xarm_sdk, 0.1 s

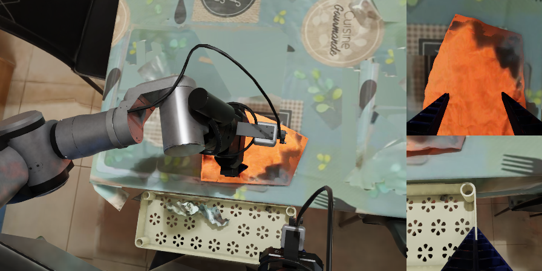R 172 -189 -31, 52 15 -84, 27 -96 -1, 2. L 325 -28 19, 8 -34 -94, -96 -27 1, 84. Camera 220 -149 858, 11 26 -96, 37 -90 -20
right.set_servo_cartesian([172.5, -189.5, -30.8, -179.6, -32.7, 15.7])
right.set_gripper_position(20)
left.set_servo_cartesian([324.8, -28.5, 19.3, 179.4, -20.6, -74.4])
left.set_gripper_position(691)

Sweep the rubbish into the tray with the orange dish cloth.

right.set_servo_cartesian([172.4, -189.4, -30.8, -179.6, -32.7, 15.7])
right.set_gripper_position(0)
left.set_servo_cartesian([361.1, -14.5, 19.5, 179.8, -20.5, -74.0])
left.set_gripper_position(685)
